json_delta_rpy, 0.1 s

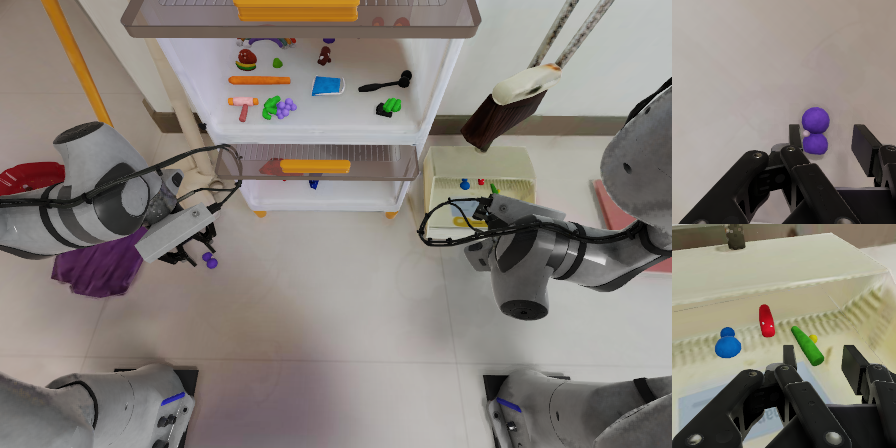R 456 -402 42, 87 -28 -42, -31 -95 -1, 43. L 301 325 49, -20 -17 -97, -67 74 1, 46. Camera 66 3 711, 43 1 -90, 2 -100 -1

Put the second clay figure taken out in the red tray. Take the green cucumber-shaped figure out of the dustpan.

{"right": {"position": {"x": 4.0, "y": -1.5, "z": -2.0}}, "left": {"position": {"x": -0.7, "y": -0.7, "z": -4.3}}}
